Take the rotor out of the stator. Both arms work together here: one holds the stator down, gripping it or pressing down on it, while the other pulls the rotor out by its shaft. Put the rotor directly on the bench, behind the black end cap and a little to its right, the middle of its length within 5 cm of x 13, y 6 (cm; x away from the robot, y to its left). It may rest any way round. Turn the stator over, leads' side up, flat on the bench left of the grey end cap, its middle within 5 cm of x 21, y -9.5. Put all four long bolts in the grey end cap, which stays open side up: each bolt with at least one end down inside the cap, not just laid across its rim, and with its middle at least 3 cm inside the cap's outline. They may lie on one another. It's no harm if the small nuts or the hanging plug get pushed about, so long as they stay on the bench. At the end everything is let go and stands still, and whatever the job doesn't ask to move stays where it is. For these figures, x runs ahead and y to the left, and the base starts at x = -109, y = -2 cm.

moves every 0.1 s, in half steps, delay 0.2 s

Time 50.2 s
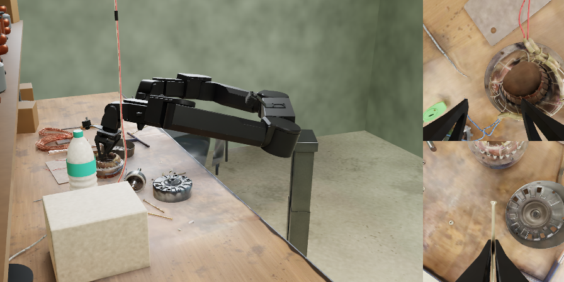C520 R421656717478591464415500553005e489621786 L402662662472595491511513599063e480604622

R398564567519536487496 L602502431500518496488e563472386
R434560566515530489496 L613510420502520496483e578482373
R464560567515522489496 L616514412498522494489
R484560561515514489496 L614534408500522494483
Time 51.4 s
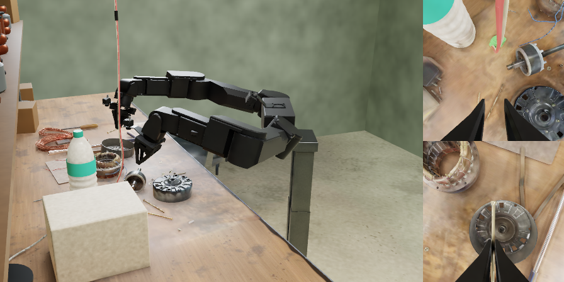C520 R403657718475592468423502564005e484615770 L445653605455588515538504592023e534613562

R491556553515512491496e497498492 L551616417505506490500
R492554559519512491496 L539622447501506486500
R491554551515512491496 L534630470499504484500
R491554551513512491496 L532624496499506482500
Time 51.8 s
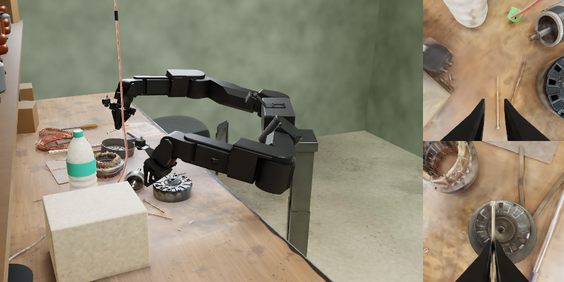C520 R403657718475592469424501564005e484613769 L451664588451585521544503590023e548624555

R491554551515512491496 L530616504499502480500
R491554551515512491496 L529598508497504482500
R491554551515512491496 L531584512497504482500
R491554551515510491496e498502492 L531568512499504482500
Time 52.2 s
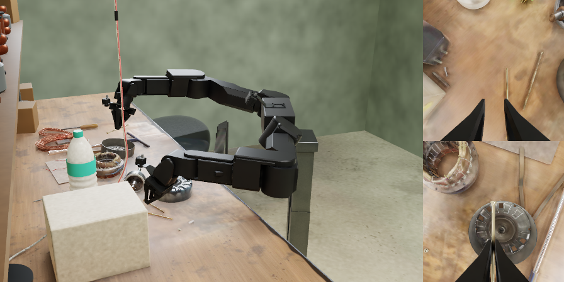C520 R403657718475592469424501564005e484613769 L451675586451585522544502590023e549627554

R491554551515510491496e498502492 L531562514499506482500
R491538543512510493496 L529558514497506484500
R492526537508510496496 L529558512497504484500
R492526535508508496496 L531558514499504484500
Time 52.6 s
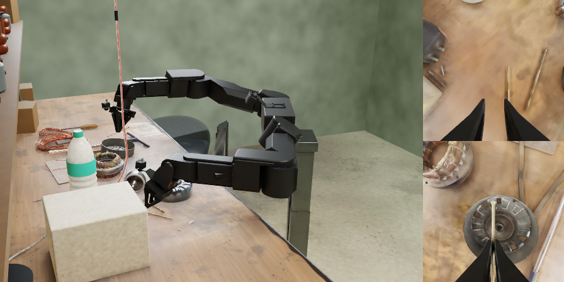C520 R403661720477593471424501565005e484613768 L451676586452585521544502590023e549627554

R494528534508508496496 L531558514499506484500
R494528534508508496496 L531558516499506484500
R494528534508508496496 L531558514499506482500
R494528534508508496496 L531558514499506482500
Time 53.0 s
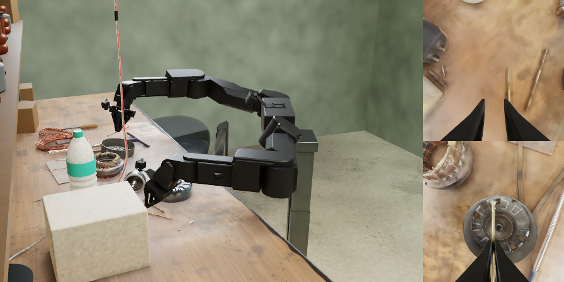C520 R403661720477593471425501566005e484613768 L451676586451585521544502590023e549627554

R496528534508506496496 L529558512497504484500
R496528534508506496496 L529558512497504484500
R494528534510508495496 L531558516499506484500
R494528534510508495496 L531558516499506484500
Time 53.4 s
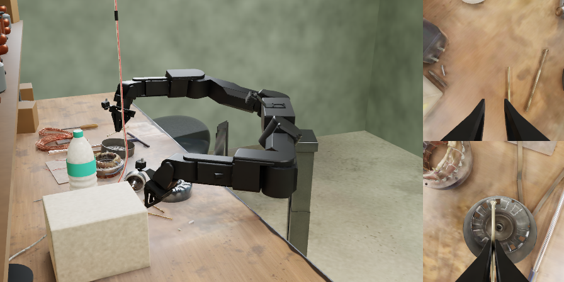C520 R403661720477593471425501566005e484613768 L451676586451585521544502590023e549627554

R496528534508508496496 L531558514499506482500
R496530534508506496496 L531558514499506482500
R496530534510506495496 L529558512497504484500
R494530536510508493496 L529558512497504484500
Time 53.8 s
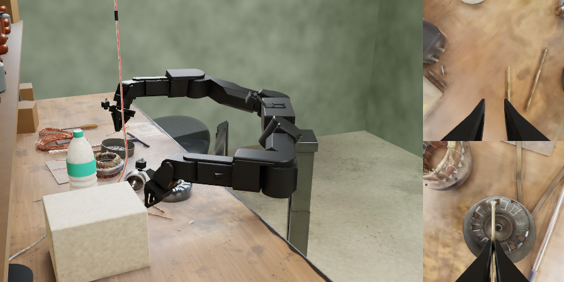C520 R402660720476593471425501566005e484612768 L451676586451585522544502590023e549627554

R496530536510508493496 L531558516499506484500
R494530534508508496496 L531558516499506484500
R494530532508508496496 L531560514499504482500
R494530534508508496496 L531558514499506482500
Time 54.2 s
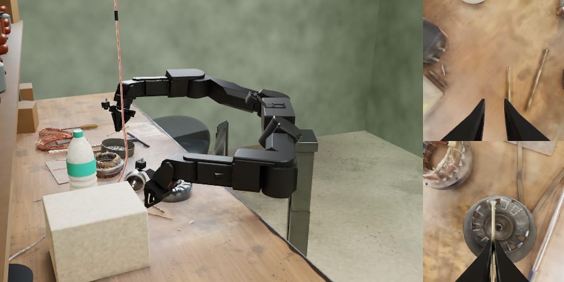C520 R403660720477593471425501566005e484612768 L451676586451585521544502590023e549627554

R496530534508506496496 L531558514497506484500
R496530534510506495496 L529558514497504484500
R496530534510508495496 L531558516499504484500
R496530534508508496496 L531558516499506484500
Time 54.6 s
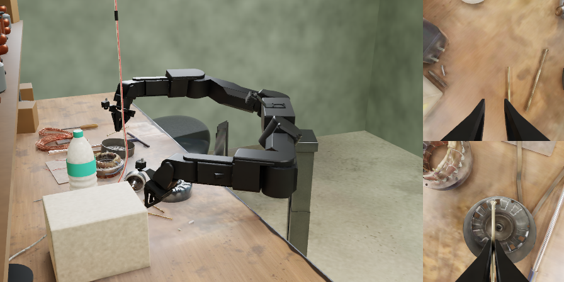C520 R402660720476593471425501566005e484612768 L451676586451585521543502590023e549627554

R496532534508506494496 L531558516499506482500
R496532536510506493496 L531558516499506482500
R494532534508508496496 L531558516497506484500
R494532534508508496496 L531558514497506484500
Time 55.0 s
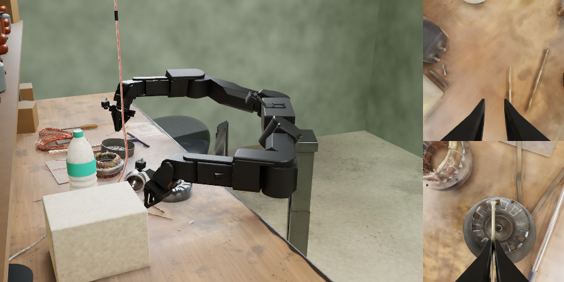C520 R403660720476593471425501566005e484612768 L451676586451585521543502590023e549627554

R496532534510506493496 L531558516499506484500
R496532536510506493496 L531558516499506484500
R494532534508508496496 L531560516499506482500
R494532534508510496496 L531558516499506482500
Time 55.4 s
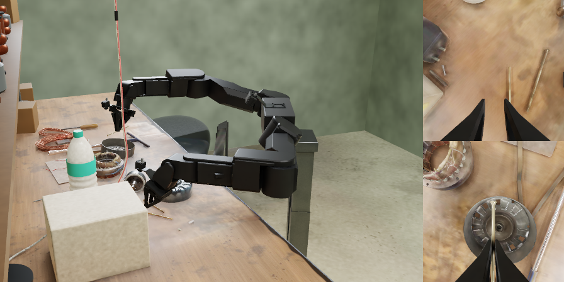C520 R403660720477593471424501565005e484612768 L451676586451585521543502590023e549627554

R494532536510508493496 L531558514497506484500
R496532536510506493496 L531558514497504484500
R494532534508508496496 L531558516499506482500
R494532534508508496496 L531558516499506484500
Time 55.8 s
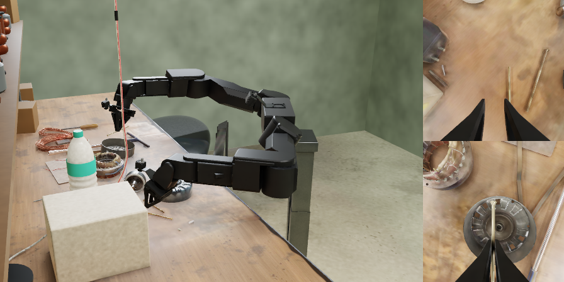C520 R403660720477593471424501565005e484612768 L451676586451585521543502590023e549627554

R496532534508508496496 L529558516499506484500
R496532534510508493496 L531558516499506482500
R496532536510506493496 L531558514497506484500
R494532534508506496496 L529558514497504484500
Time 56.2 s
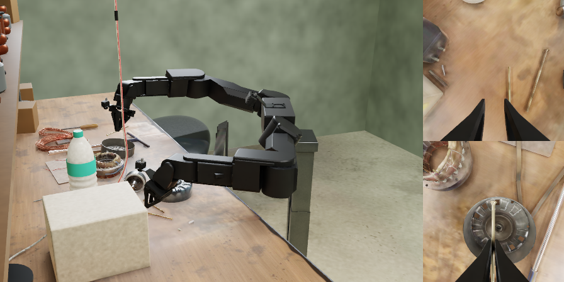C520 R402660720476593471425501566005e484612768 L451676586451585521544502590023e549627554

R494532534508508496496 L531558514499504482500
R494532534508508494496 L531558518499506484500
R496532534510508493496 L531558516497506484500
R494532534508508496496 L540548534497506476500
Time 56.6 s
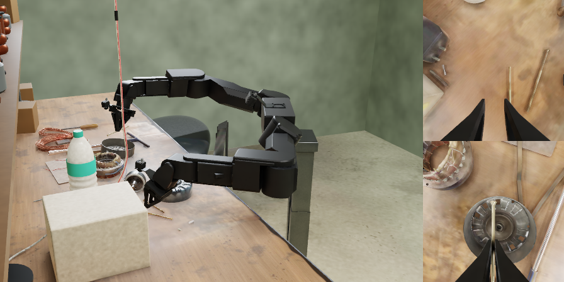C520 R403660720476593471424501566005e484612768 L451676586451585521543502590023e549627554

R494532534508508496496 L549538549496506470500
R496532534510508495496 L546548559499512476500
R496532534510508493496 L536560556499514482500
R496532536508506494496 L532580538497510482500
R494532534508506496496 L532594530499508484500
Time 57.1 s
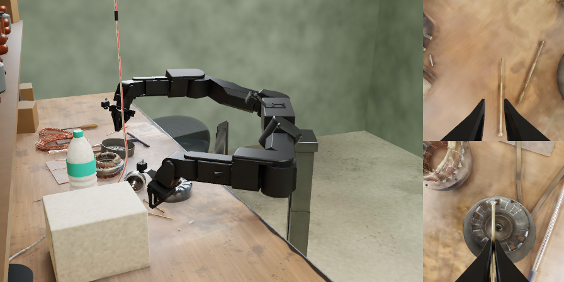C520 R402660720476593471425501566005e484612768 L454678589458589520542500591023e548626555

R494532534508508496496 L538600526497508480500e482516501
R494532536510508495496 L539586522497508480500e486516499
R496532534510508493496 L536564526499510484500
R496532534508508494496 L533546522499508486500
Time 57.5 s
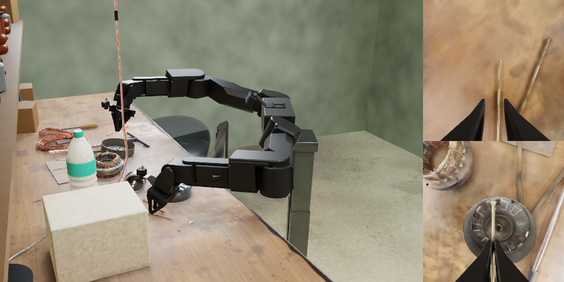C520 R402660720476593471425501566005e484612768 L454685590459589519542499591023e546627555

R494532534508508496496 L531546520499508486500
R496532534508506496496 L531546520499508486500
R496532534510506495496 L531546520499506486500
R496532536510508493496 L531546520499506486500
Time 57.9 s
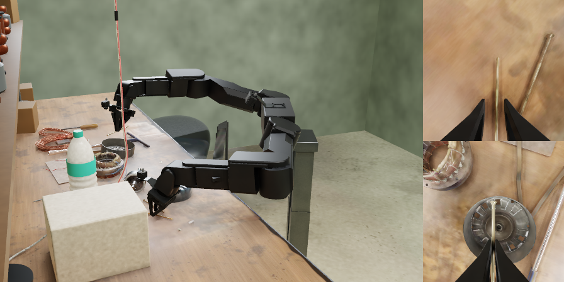C520 R402660720476593471425501566005e484612768 L454686591460589520543499591023e546627555

R496532536508508494496 L533546520499508486500
R496532534508506496496 L533546520499508486500
R496532534508506496496 L531546520499506486500
R496532534510508493496 L531546520499506486500
R494532536510508493496 L533546520499508486500
R494532534508508496496 L533546520499508486500
R494532534508508496496 L531546518499506486500
R496532534510506495496 L531546520499506486500
R496532534510506493496 L531546520499508486500
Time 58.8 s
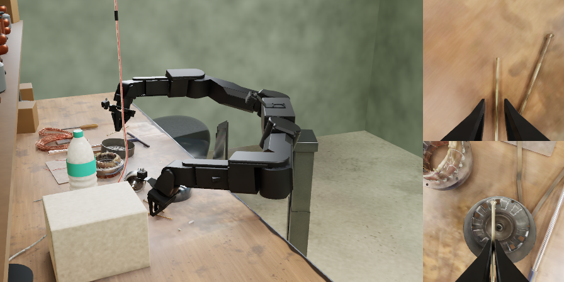C520 R402660720476593471425501566005e484612768 L454686591460589520542499591023e546627555

R496532534508508494496 L533546520499508486500
R494532534508508496496 L531546518499506486500
R494532534508508496496 L531546518499506486500
R496532534510508495496 L531546518497506486500
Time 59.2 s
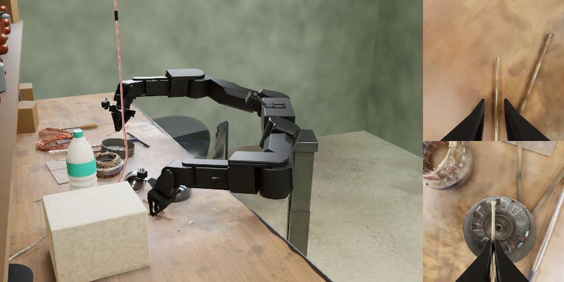C520 R403660720476593471425501566005e484612768 L454686591460589520543499590023e546627555

R496532536510506493496 L531546518497508486500
R496532536508506494496 L533546522499508486500
R494532534508508496496 L531546520499506486500
R494532534508508496496 L531546520499508486500
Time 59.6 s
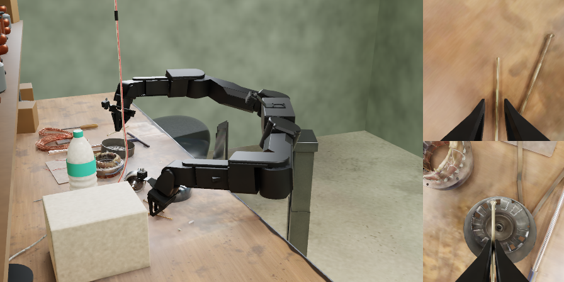C520 R403660720477593471424501565005e484612768 L454686591460589520542499591023e546627555

R494532536510508493496 L533546520499508486500
R496532536510508493496 L531546520499506486500
R494532534508508496496 L531546518499506486500
R494532534508508496496 L533546520499508486500
